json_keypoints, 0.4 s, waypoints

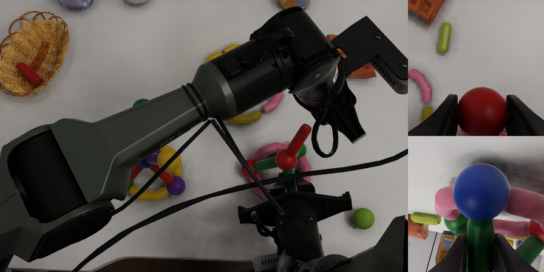R 209 -124 52, 77 -4 -63, -11 97 -20, 17. L 289 -156 199, 22 -35 -91, -85 -52 0, 33. Camera -2 4 805, 36 1 -93, 2 -100 -1
{"right": {"points": [116.2, -119.2, 127.5, 211.1, -142.4, 55.4, 206.9, -106.2, 47.8]}, "left": {"points": [262.6, -114.2, 308.4, 266.1, -169.9, 199.0, 311.4, -142.1, 199.1]}}

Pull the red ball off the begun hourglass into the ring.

{"right": {"points": [116.1, -119.1, 127.6, 210.3, -136.5, 54.2, 207.5, -112.0, 49.1]}, "left": {"points": [362.8, -70.0, 225.4, 389.7, -109.7, 113.5, 410.4, -73.8, 113.4]}}
